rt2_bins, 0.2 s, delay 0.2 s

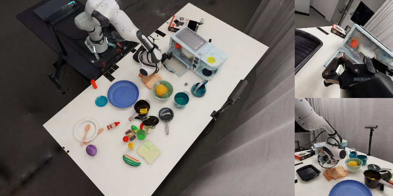R 563 281 118, -9 95 -29, 81 24 53, 59. Camera 1142 -617 1380, -30 34 -89, 74 67 0

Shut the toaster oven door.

0 112 108 108 91 149 105 152
